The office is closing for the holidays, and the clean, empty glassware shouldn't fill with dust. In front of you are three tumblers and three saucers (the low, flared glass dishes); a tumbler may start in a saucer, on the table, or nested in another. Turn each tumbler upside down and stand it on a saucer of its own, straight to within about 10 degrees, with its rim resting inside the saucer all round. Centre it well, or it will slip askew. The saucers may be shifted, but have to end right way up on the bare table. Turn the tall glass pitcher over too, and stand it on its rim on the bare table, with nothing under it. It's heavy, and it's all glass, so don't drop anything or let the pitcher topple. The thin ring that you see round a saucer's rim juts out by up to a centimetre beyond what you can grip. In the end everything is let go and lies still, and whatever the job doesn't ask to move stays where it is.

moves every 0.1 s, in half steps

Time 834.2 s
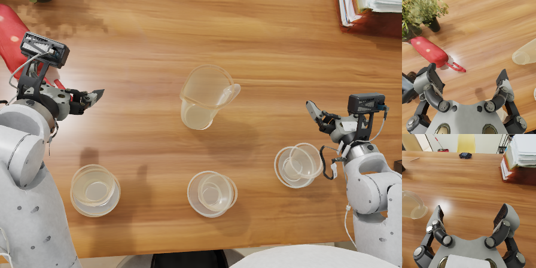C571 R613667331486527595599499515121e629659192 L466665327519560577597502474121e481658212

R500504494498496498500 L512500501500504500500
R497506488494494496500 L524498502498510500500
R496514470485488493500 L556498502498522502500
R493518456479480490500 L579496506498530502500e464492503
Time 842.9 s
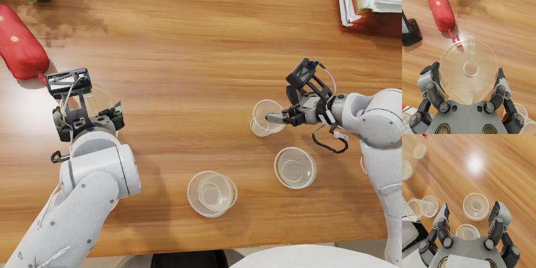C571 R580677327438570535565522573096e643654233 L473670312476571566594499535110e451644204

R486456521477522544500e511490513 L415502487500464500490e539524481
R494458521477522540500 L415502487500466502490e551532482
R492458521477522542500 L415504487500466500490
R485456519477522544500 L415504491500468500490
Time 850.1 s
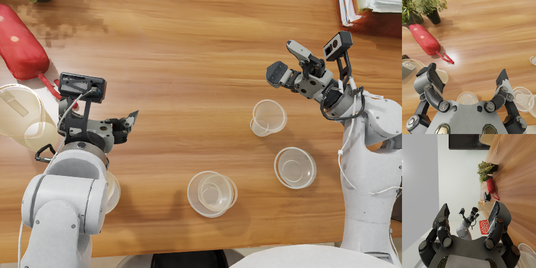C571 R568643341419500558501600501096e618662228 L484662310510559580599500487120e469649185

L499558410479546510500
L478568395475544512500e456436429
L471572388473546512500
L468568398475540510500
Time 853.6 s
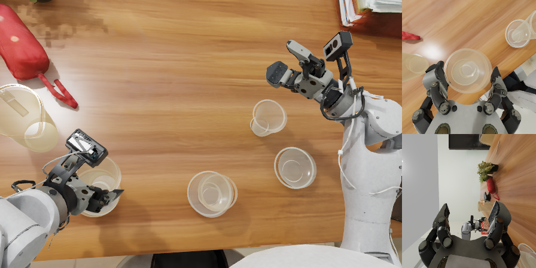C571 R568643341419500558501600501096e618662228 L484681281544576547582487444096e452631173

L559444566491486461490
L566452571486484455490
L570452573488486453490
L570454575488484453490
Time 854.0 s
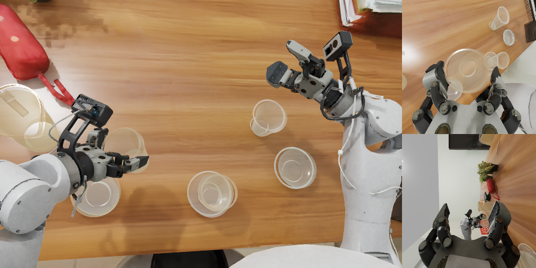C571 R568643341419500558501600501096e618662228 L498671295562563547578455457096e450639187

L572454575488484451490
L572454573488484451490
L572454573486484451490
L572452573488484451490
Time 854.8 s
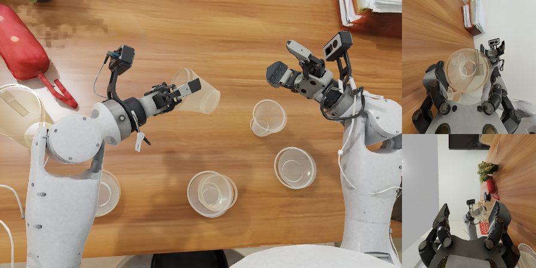C571 R568643341419500558501600501096e618662228 L526654324580522556534407488096e472656211

L572450571486482451490e600524544
L565454563488484455490
L557460556491488459490
L539474539494492472490
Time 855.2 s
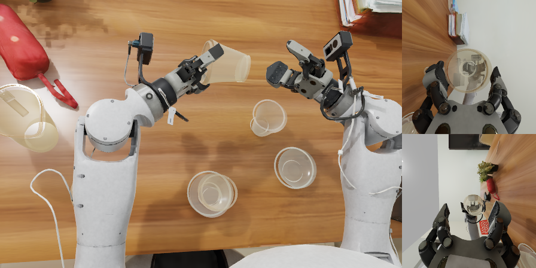C571 R568643341419500558501600501096e618662228 L538646336577503564505400498096e488659218

L526482524495494482490
L509490511497496492490
L504494504
L500496502
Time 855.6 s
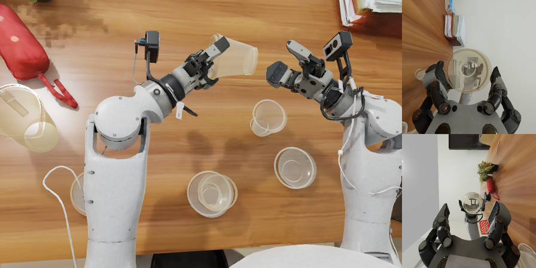C571 R568643341419500558501600501096e617662228 L541644338576500565500400500096e492659219

L500496502
L500496502
L500496502
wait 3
R490500499
R480500496
R453500492
R437502491
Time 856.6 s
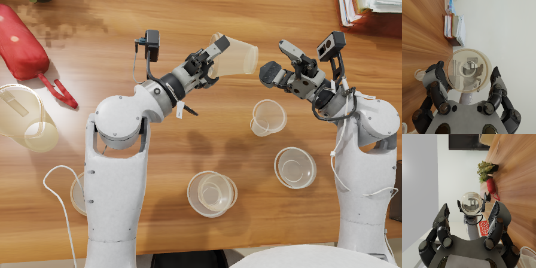C571 R562643340419500559501600501096e615662227 L541644338576500565500400500096e492659219

R429500490
R433498491
R453498492
R471498494
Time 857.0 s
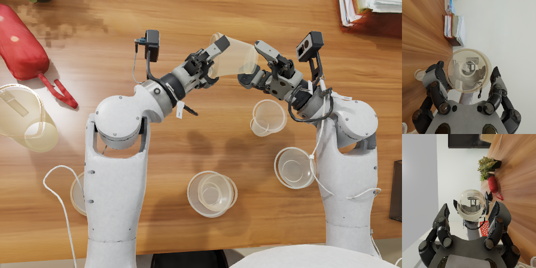C571 R551644339419500558501600501096e610662226 L541644338576500565500400500096e492659219

R488498499500500500460
R494498498500500500460
R500500500500500500460
R500500500500500500466
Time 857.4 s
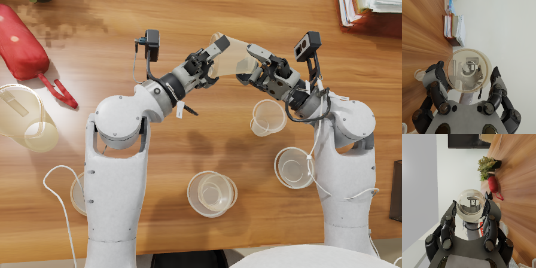C571 R550644339419500558501600501061e609662226 L541644338576500565500400500096e492659219

R500498498500500500470
R500498498500500500470
R500498498500500500470
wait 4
L498502500500500500526
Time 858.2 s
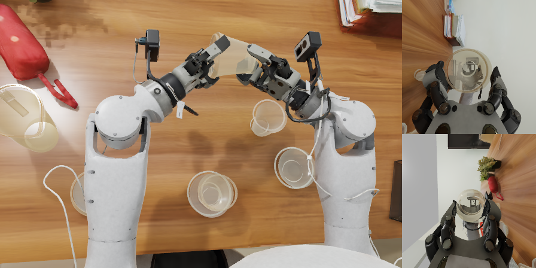C571 R550644339419500558501600500061e609662226 L541644338576500565500400500097e492659219

L498502500500500500526
L498500500500500500522
L500500500500500500505
hold
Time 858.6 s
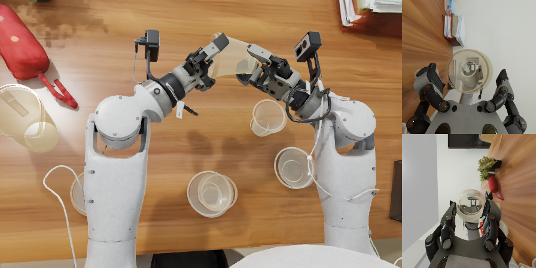C571 R550643339419500558501600501061e609662226 L541644338576500565500400500120e492659219

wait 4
R506502502 L486500499
R510502501 L472500498
R528506496504498494490 L453504492502502504500
R541512491507494487490 L442508482507506508500
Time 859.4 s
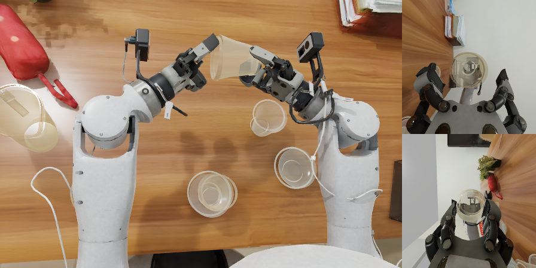C571 R553644337417501556503600502061e612662226 L534644337577500564501400498120e488658219

R555522480512490475490 L453520470511514517500
R560530469515486467490 L473530458516518525500
R563534461521482458490 L498538446523524532500
R563540457522480454490 L515544439525528536500
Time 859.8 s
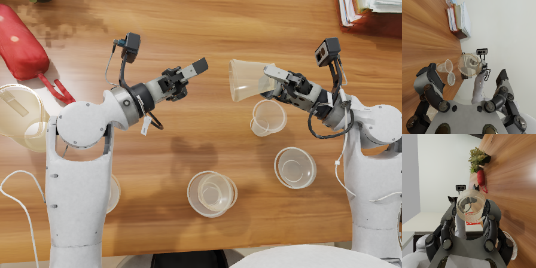C571 R563650330413515547525595516061e626661225 L530649328585507552519404481120e478657217

R563542455522480454490 L525542436525530536500
R563542455520480454490 L525542436525530536500
R565542455520480454490 L525542434525530536500
R565540455523480456490 L525542434525528536500
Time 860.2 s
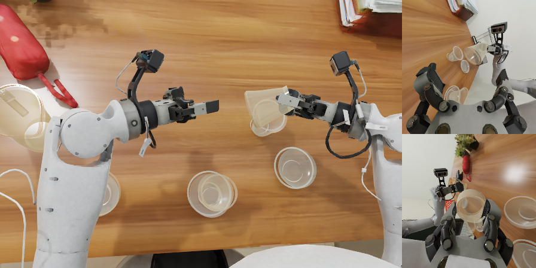C571 R575658320414535537549579537061e641657223 L535658315591522536537417457120e470655215

R565540455523480456490 L523540434525528536500
R563540455520480454490e584458473 L523540434525530536500
R563540455520482454490e586450471 L523540434527530536500
R564542451522480454490 L525540434527530536500
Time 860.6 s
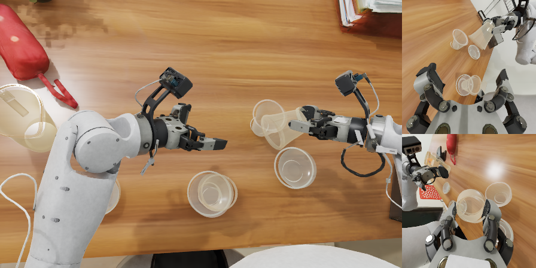C571 R587666311423555533563554556061e656650217 L540666302588540524545440434120e465653212

R562542449520478454490 L525540434525530536500
R563540453520480454490 L525538434525530536500
R561538453521480456490e559442461 L525538432527530536500e469486494
R560538451521478456490e557440457 L525538432527532536500e470484496
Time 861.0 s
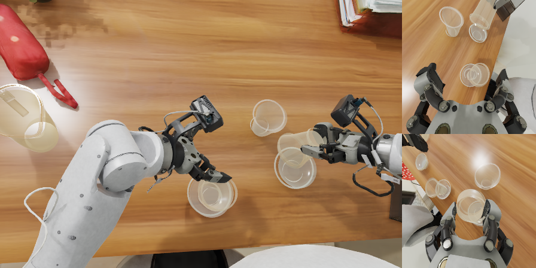C571 R598674301439572532565523572061e666641210 L544674290579560516542467415120e461651210

R557546455519480458490 L525538432525532536500
R545552460515484467490 L525536432525530536500
R528556472508490479490 L523530438522528530500
R519556480505494488490 L522528444520526527500
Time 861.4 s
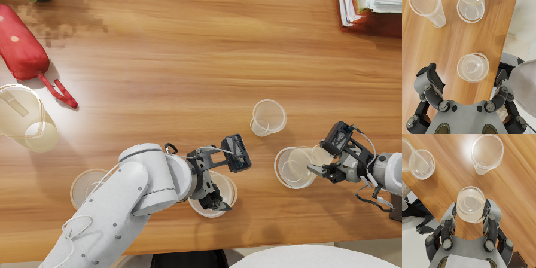C571 R606684295452580535560502580061e670636202 L548681278564575513529493404120e459650210

R509544491502498494490 L515520461514516519500
R502532494 L512512471507510511500e487492509
R500514500 L507506485502506504500e485492511
R500504502 L502500496
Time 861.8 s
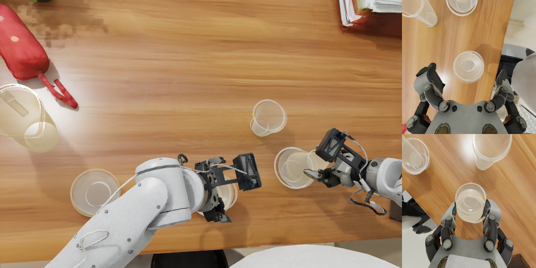C571 R607689294453581534560501580061e670636201 L550684273560579513522499403120e457649211

hold
hold
R502498504
R502498504
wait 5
R500504500
R500510500
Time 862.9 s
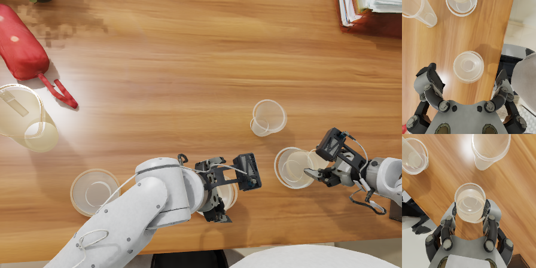C571 R607690294453581535560500580061e669636201 L550684273560579513522499402120e457649211

R498514498498500498490
R496514496
R496512498
R498512498498500498490
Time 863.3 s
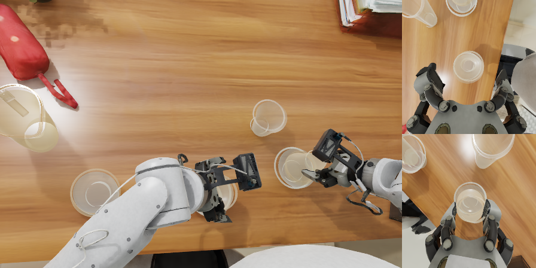C571 R607692294454582534560500580061e669637201 L550684273560579513522499402120e457649211

R498510498
R498510498
R498510498
R498510498
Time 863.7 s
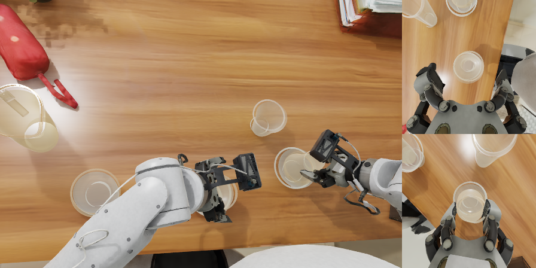C571 R607694294455582534560500580061e668638201 L550684273560579513522499402120e457649211

R498510498
R498510498
R498510498
R500500500
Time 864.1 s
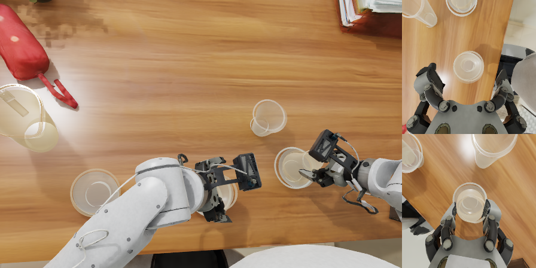C571 R607694295454582534560500580061e668638202 L550684273560579513522499402120e457649211

R500500500500500500490
hold
hold
hold
